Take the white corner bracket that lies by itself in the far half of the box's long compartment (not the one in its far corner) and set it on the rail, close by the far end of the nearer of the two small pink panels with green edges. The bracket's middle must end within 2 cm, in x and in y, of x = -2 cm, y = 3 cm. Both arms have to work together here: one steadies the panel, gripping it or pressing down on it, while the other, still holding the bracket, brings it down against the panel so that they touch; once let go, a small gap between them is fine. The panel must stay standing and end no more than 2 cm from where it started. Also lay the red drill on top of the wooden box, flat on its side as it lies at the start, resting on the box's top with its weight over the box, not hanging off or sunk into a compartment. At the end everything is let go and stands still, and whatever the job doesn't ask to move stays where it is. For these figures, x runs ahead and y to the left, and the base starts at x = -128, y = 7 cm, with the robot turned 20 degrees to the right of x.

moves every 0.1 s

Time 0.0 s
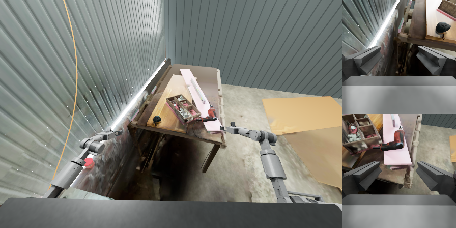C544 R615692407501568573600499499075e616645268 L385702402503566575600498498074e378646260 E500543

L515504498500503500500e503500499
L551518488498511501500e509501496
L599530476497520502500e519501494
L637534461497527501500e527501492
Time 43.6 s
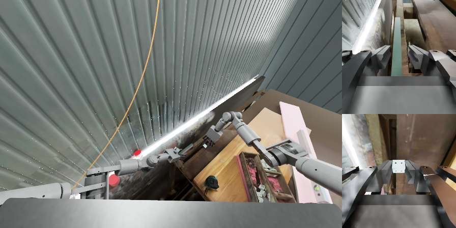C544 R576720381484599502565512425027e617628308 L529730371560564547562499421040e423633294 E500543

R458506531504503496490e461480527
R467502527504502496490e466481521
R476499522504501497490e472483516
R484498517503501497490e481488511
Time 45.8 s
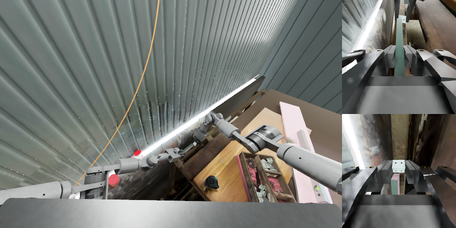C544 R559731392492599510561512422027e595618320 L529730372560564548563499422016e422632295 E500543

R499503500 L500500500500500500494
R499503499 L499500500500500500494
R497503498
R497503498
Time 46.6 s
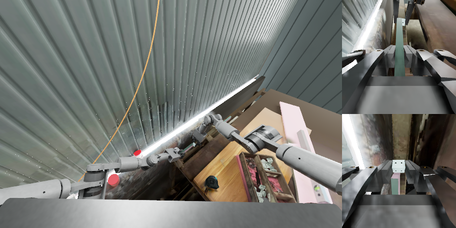C544 R557732392492599510562513422027e594618319 L529730372560564548563499422016e422631297 E500543

R497502498
R497501498
R497501498
R497501497
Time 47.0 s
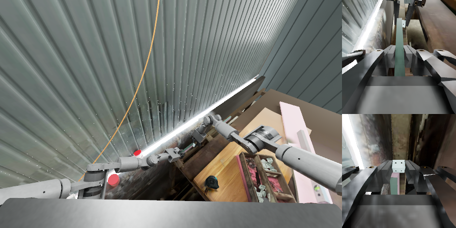C544 R556733391492599510562513422027e593618319 L529730372560564548563500422016e422631297 E500543

R498501498
R499501499
Le499498505
Le499498505
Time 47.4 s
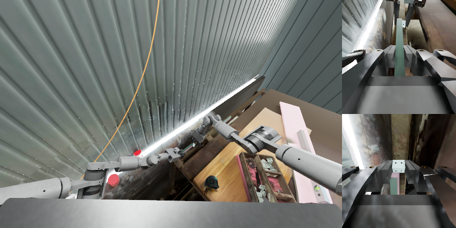C544 R556733391493599510562513422027e593618318 L529730372560564548563499422016e421631299 E500543

hold
hold
hold
hold
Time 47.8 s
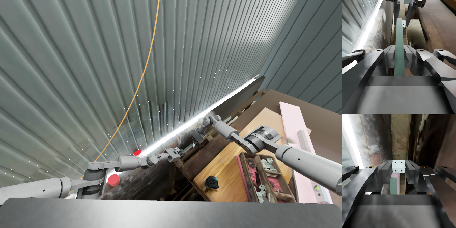C544 R556733391493599510562513422027e593619318 L529730372560564548563500422016e421630299 E500543

R499501499
R498500498
R498500499
hold
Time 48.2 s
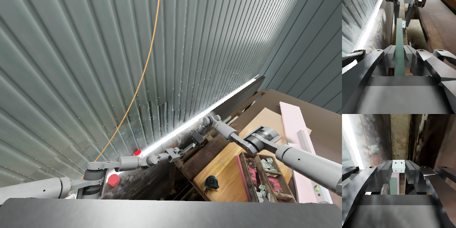C544 R556733391493599511562512422027e593619318 L529730372560564548563500422016e421630299 E500543

hold
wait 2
R499500499499499502490
R499500499498499503490
R499500500497500504490
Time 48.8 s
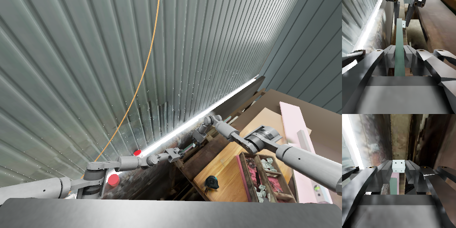C544 R556733391490599509562513423027e594618319 L529730372560564548563500422016e421630299 E500543

R499500500497500504490
hold
hold
hold
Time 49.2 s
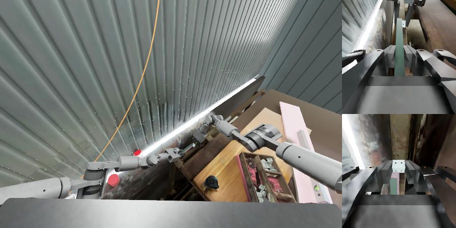C544 R556733391488599507562513422027e594616321 L529730372560564548563500422016e421630299 E500543

hold
R501501500502500497490
R502502501505501494490
R501502500503500496519 L500501499500500500525
R500501499500499499519 L501500499500500500525
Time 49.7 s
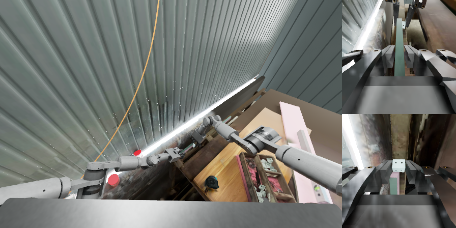C544 R556734390493599510562513422029e593619318 L529730372560564548563500422020e421630299 E500543

R500501500500500500515 L501500500500500500519
R500500502501500500505
hold
hold
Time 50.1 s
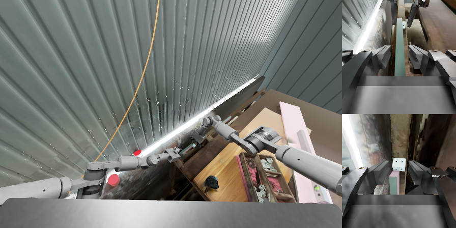C544 R555734390492599510562513422043e593619318 L529730372560564548563500422039e421630299 E500543

hold
R501494501500500500511 L497496498
R502489501500500500511 L494491496
R502487502500500500508 L492491495498498499500
R502490501 L494493497
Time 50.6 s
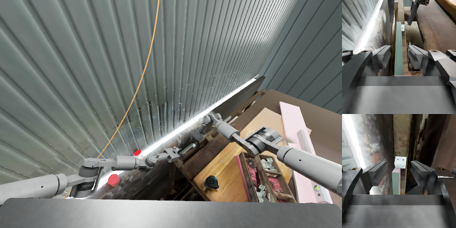C544 R555729390492599510562513423053e596620317 L527726370560564548563499422039e414630303 E500543

R502490502500500500515 L495492497e485495514
R502488501500500500515 L494490497e483494515
R502487502500500500511 L493489497
R502487502 L493489497
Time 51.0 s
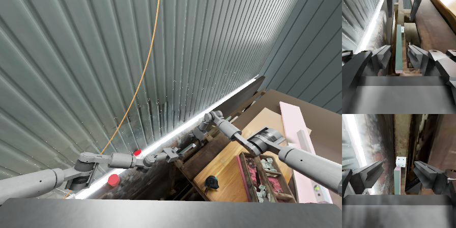C544 R555725391492599510562513423066e598620317 L525722368560564548563499422039e409629308 E500543

R502487502 L493490497
R502487501500500500508 L494490496
R502487501500500500508 L494490496
R502491501501500500507 L495493498
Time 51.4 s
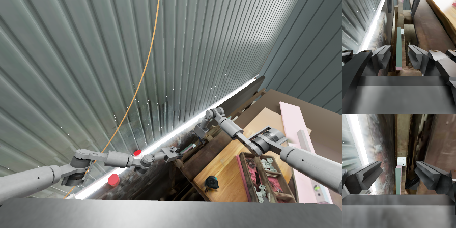C544 R556719391492599510562513423071e600620318 L523717366560564548563499422039e403628311 E500543

R501496501 L497497500
hold
hold
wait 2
R503500499499501499500e500500500
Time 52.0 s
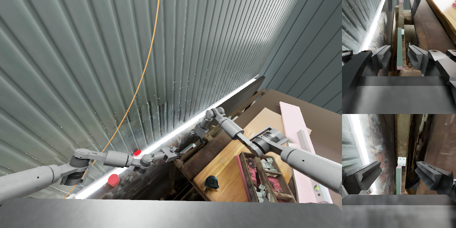C544 R557718391492599510562513423072e601621317 L522717366560564548563499423039e402627312 E500543

R513499494498502498500e503504496
R528497488498504497500e510511490
R545495483497508495500e516515484
R564492479495512493500e519516482
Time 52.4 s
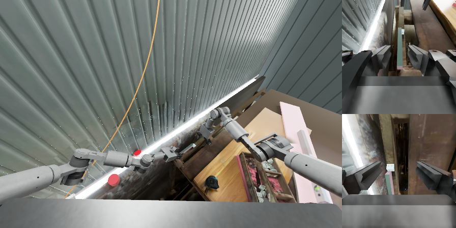C544 R571716385498600506555506417072e606626312 L522717367560564548563499423039e402627312 E500543

R582487474495516490500e523517478
R600483467495521488500e527518474
R614479457495526487500e529518471
R621473445495531485500e530516469
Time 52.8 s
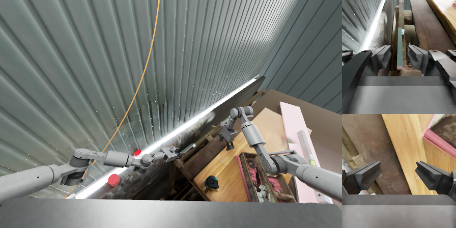C544 R609708372514599497529493404072e615632302 L522717367560564548563499423039e402627312 E500543

R620468432494533484500e530513469
R612464422494535485500e530511470
R596462418495535486500e528508471
R577463421496533487500e525506474
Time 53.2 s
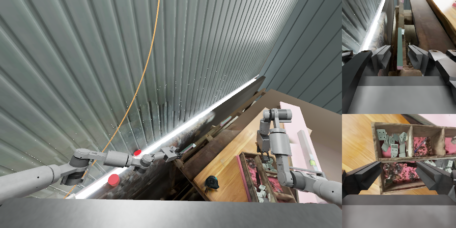C544 R660691335530592474469484406072e628637289 L522717367560564548563499423039e402627312 E500543

R556468429497528489500e521504478
R536475446498521493500e515503483
R520485468499513496500e509501490
R507495489500504498500e503501496
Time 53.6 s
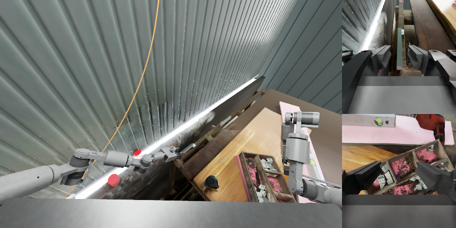C544 R674682315530588463443486419072e634637283 L522717367560564548563499423039e402627312 E500543

hold
hold
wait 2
R502504495499500499500e500502495
R508512480497501494500e501507481
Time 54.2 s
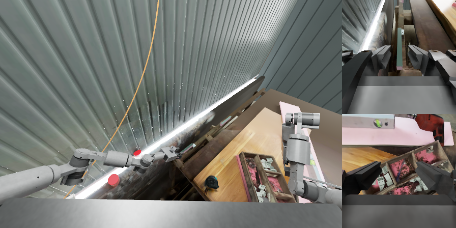C544 R675683313532587462442486419072e634638279 L522717367560564548563499423039e402627312 E500543

R516521461495502489500e502511461
R522528443493501485500e503513443
R524531428493499483500e504510427
R524530416493498483500e504504416
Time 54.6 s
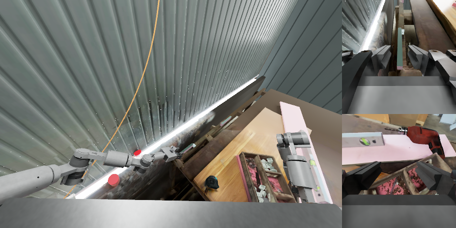C544 R684694287550573454439493421072e635642254 L522717367560564548563499423039e402627312 E500543

R521526410493497483500e502496413
R516521407493496485500e501487412
R510515408494496489500e500479417
R505509415496496492500e498474425
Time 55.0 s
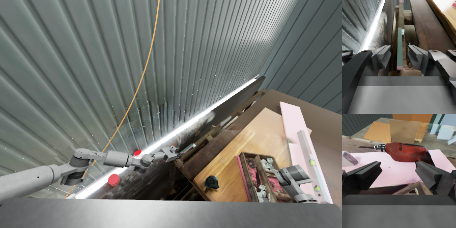C544 R689702253565558451441499419072e635638222 L522717367560564548563499423039e402627312 E500543

R502504426497496494500e497473437
R499502443497497496500e497477455
R498501467e498486475
R499500488e499495491
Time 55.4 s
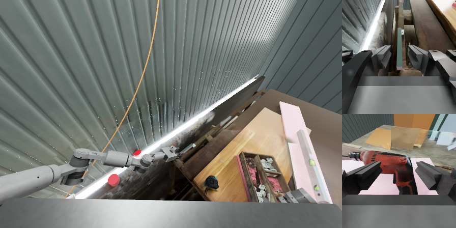C544 R688703228570552452444499417072e633628202 L522717367560564548563499423039e402627312 E500543

R500500498
hold
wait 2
R497505498
R494509496
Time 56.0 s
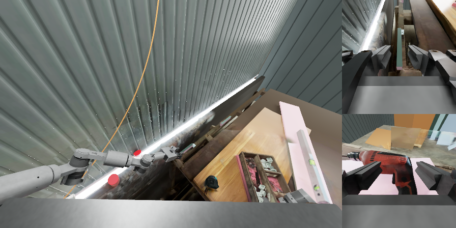C544 R688704228571552452444500417072e632628202 L522717367560564548563499423039e402627312 E500543

R493509495500499500500
R495508496
R498508497
R500508498
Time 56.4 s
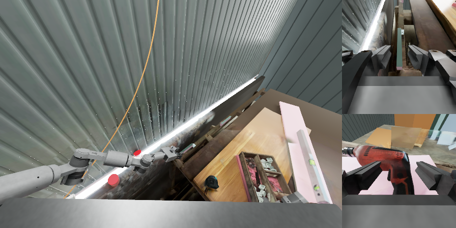C544 R686708226571552453445499417072e630628201 L522717367560564548563499423039e402627312 E500543

R500508498
R500508499
R501507499
R501506499
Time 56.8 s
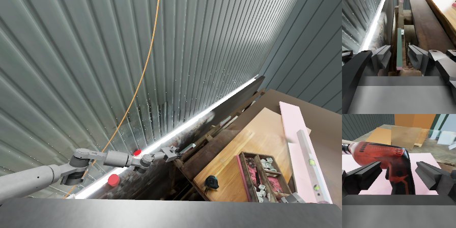C544 R686711225571552453445499416072e630629202 L522717367560564548563499423039e402627312 E500543

R500505499
R500505499
R500505500
R500504500
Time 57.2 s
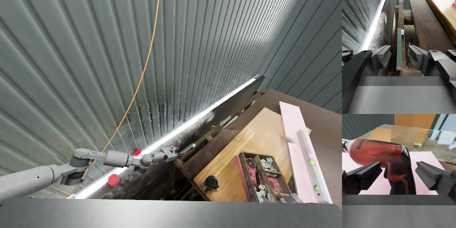C544 R686713225571552453445499417072e629629202 L522717367560564548563499423039e402627312 E500543

R501502500
R501502499
R500503499
R500504500
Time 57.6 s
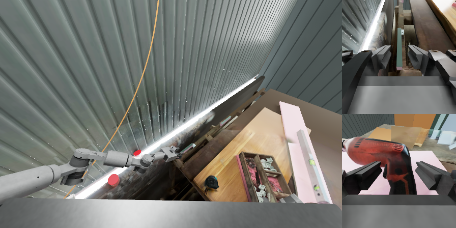C544 R686714225571552453445499416072e629629202 L522717367560564548563499423039e402627312 E500543

R501504500
R501503499
R501503499
R501504500
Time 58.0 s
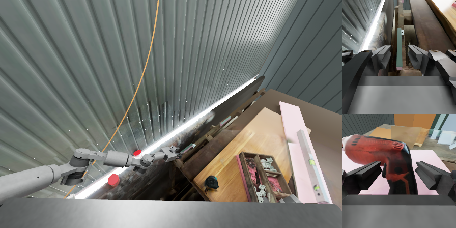C544 R687715224571552453445499416072e629630203 L522717367560564548563499423039e402627312 E500543

R500504500
R500504500
R501503500
R500502500
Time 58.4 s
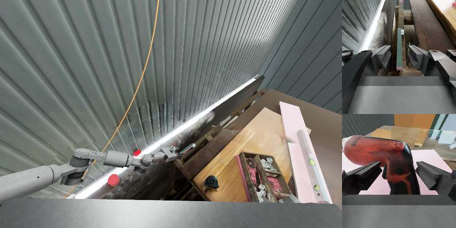C544 R687716224572551453445501417072e629630203 L522717367560564548563499423039e402627312 E500543

hold
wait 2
R499502500
R498504500
R497504500
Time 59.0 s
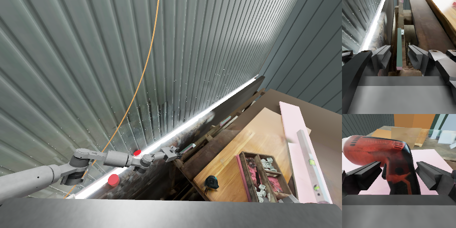C544 R688716224572551453444502417073e629630203 L522717367560564548563499423039e402627312 E500543

R497504500
R497503500499499501460
R498502501499499501460
R497502500499499501460
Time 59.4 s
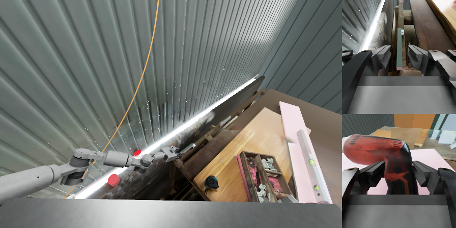C544 R687716224572551453445502417057e628630203 L522717367560564548563499423039e402627312 E500543

R496504500499499502460
R499501501499499501460
R498502501499499501460
R498502500
hold
R498502500
R499502501
R499502501
R498501500
R498501500
R498502500
R499502500
R499502500
R498502500
R498502500
R498502501
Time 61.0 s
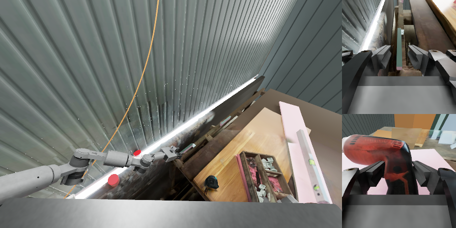C544 R687716224573550453445502417057e628630203 L522717367560564548563499423039e402627312 E500543

R499495501
R499490500
R499489499
R500488499
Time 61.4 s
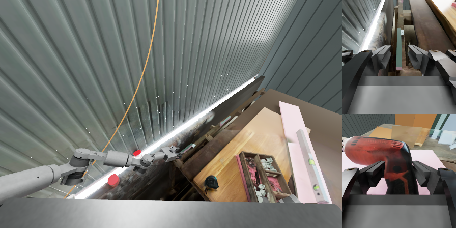C544 R685715225571553454446499416057e629629202 L522717367560564548563499423039e402627312 E500543

R501486499
R501487499
R502486500
R502485500501501500490
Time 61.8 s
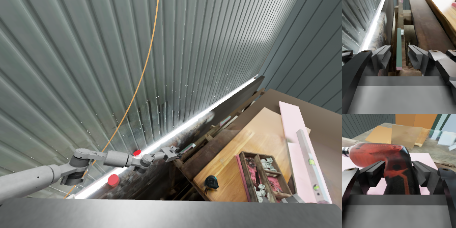C544 R684709225571554454447497415057e629628200 L522717367560564548563499423039e402627312 E500543

R502486499
R502486499
R502485499
R502486499
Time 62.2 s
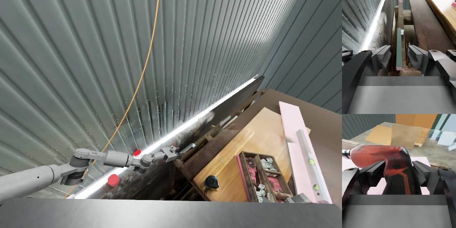C544 R684704225570554454447497415057e631626198 L522717367560564548563499423039e402627312 E500543

R502486499
R501485499
R501486499
R502487499
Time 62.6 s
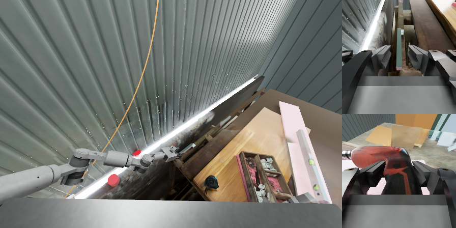C544 R684699225570554454447497415057e632624196 L522717367560564548563499423039e402627312 E500543

R502486499
R502486499
R502486500
R502485500
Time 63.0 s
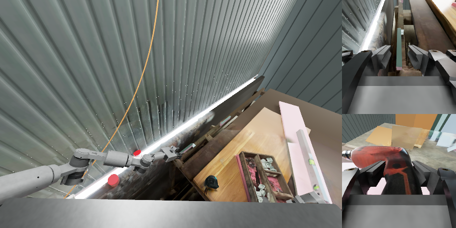C544 R684693225570554454447497415057e633623195 L522717367560564548563499423039e402627312 E500543

R502488499
R502494499
R501498499
hold
R501498500e505500502
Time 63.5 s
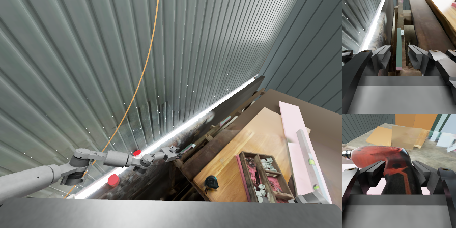C544 R684691225570554454447497415057e634622195 L522717367560564548563499423039e402627312 E500543

R502498500e505500502
R502499500
hold
hold
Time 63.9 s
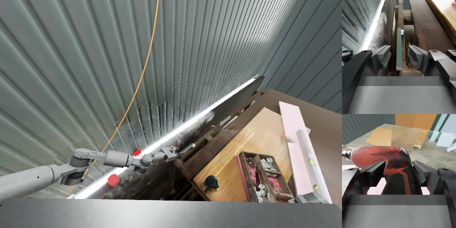C544 R685691225570554454446498416057e634622195 L522717367560564548563499423039e402627312 E500543

hold
hold
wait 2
R498499502499499500490e497502500
R492495510499495497490e487505500
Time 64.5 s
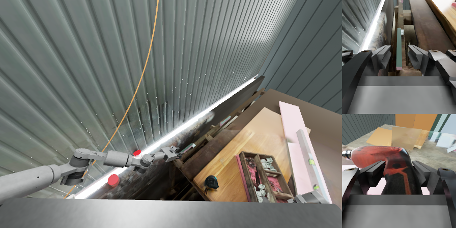C544 R685691225571553454447498415057e634622195 L522717367560564548563499423039e402627312 E500543

R485490521500490494490e476509500
R478486529500487493490e469510500
R475483533501487492490e468510501
R477482530502489493490e472508502
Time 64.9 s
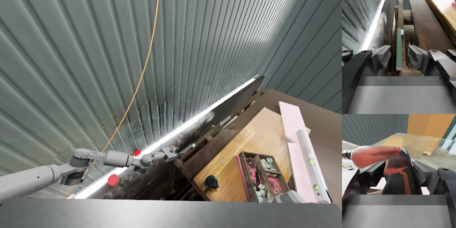C544 R676684238584544469464503407057e622627196 L522717367560564548563499423039e402627312 E500543

R485487520501493496490e482505501
R494495508e493502501
R499499502
hold
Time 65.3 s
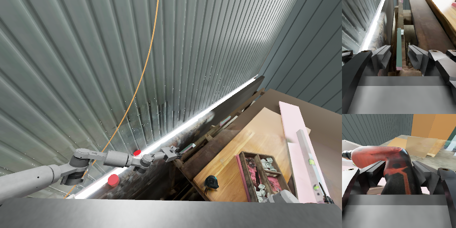C544 R673681242586543473468504405057e617628197 L522717367560564548563499423039e402627312 E500543

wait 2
R498503504501500499490e495503503
R490508516501500497490e482511512
R480514531501498496490e466519524
R468517545501496495490e453521533
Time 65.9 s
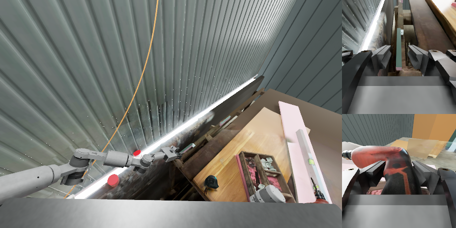C544 R667685251589538475470506405057e607633204 L522717367560564548563499423039e402627312 E500543

R458515556500494495490e446520540
R451510563500491496490e445514540
R450505563500489497490e450507536
R456501553501490497490e460502529
